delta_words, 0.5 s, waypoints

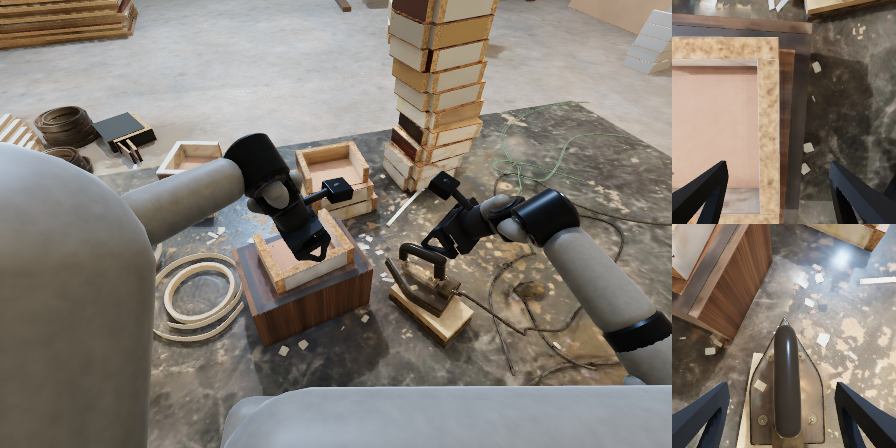R 200 508 455, -46 78 42, 67 0 75, 66. L -48 481 406, 28 95 15, 47 -1 -88, 63. Base. Camera 741, 0 72 69, 100 1 0

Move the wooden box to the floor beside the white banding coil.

R right 1 up 1 near 1 ccw 2 tipright 1 close 1 L left 2 down 1 away 3 tipaway 0 close 1 B500500500
